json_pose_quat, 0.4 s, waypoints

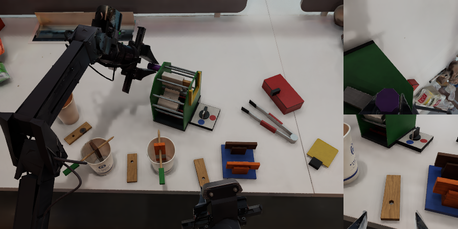R 248 -53 58, 91 21 -37, 22 -97 -1, 42. L 572 98 126, 37 -59 -72, 74 -28 61, 18. Camera 8 8 711, 57 5 -82, 4 -100 -4
{"right": {"position": [0.248, -0.053, 0.058], "rotation": [0.066, -0.822, -0.091, -0.558], "gripper": 0.042}, "left": {"position": [0.572, 0.098, 0.126], "rotation": [0.373, 0.800, 0.470, 0.010], "gripper": 0.018}}

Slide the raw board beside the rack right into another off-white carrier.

{"right": {"position": [0.243, -0.049, 0.044], "rotation": [0.061, -0.814, -0.092, -0.570], "gripper": 0.043}, "left": {"position": [0.572, 0.096, 0.128], "rotation": [0.372, 0.802, 0.467, 0.007], "gripper": 0.006}}
